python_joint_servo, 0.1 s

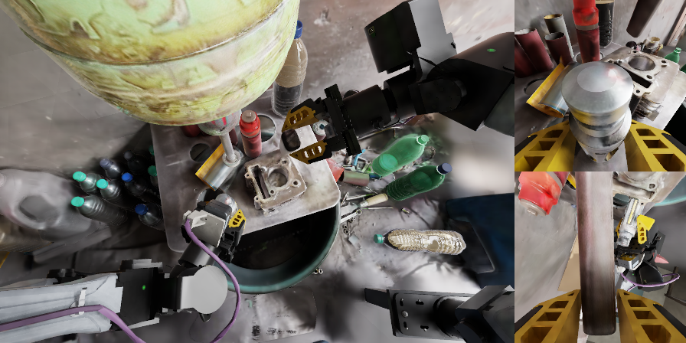R joints 31 95 76 -38 -57 105, 256 -41 227, -18 87 -46, -87 -37 -34, 31. L joints -82 93 23 29 -55 -34, 176 81 71, 87 -31 -37, -35 -94 -2, 41. Camera 71 -5 542, 38 5 -92, 5 -100 -4
right.servo_j([0.546, 1.666, 1.327, -0.660, -0.992, 1.828])
right.gripper.move(0.031)
left.servo_j([-1.432, 1.622, 0.403, 0.506, -0.965, -0.596])
left.gripper.move(0.041)

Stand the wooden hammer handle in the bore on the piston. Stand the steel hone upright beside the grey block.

right.servo_j([0.538, 1.748, 1.437, -0.767, -1.133, 1.920])
right.gripper.move(0.000)
left.servo_j([-1.437, 1.629, 0.374, 0.560, -0.983, -0.593])
left.gripper.move(0.000)
